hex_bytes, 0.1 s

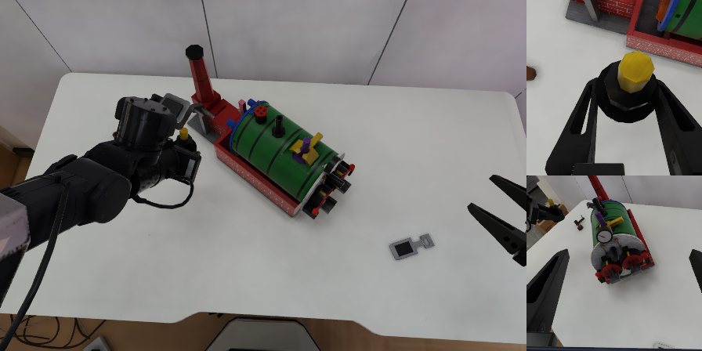R 319 451 159, -67 11 73, 70 41 58, 97. L -143 553 284, 20 77 61, 92 7 -39, 43. Camera 729, 0 92 39, 100 0 0

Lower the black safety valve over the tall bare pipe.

80080080080080080000883884D80B7F0811814FFF
